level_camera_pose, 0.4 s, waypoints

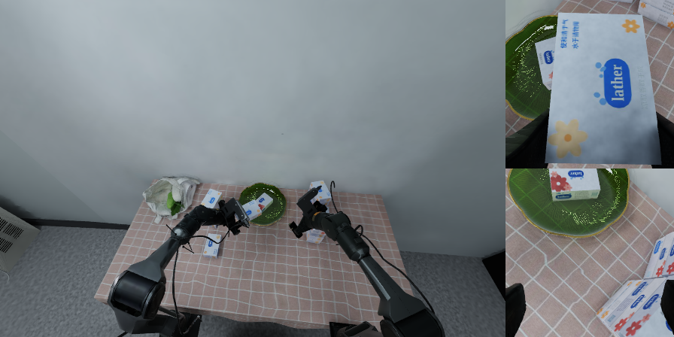R 192 737 381, -21 83 51, 78 -17 60, 99. L -43 767 403, 59 70 40, 48 9 -87, 60. Camera 962, 0 76 65, 100 -1 0
R548684345479583551578483560099 L489692351559570540548509413060

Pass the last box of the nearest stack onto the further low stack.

R563683342500583556599492511100 L471687351540571558581502442019
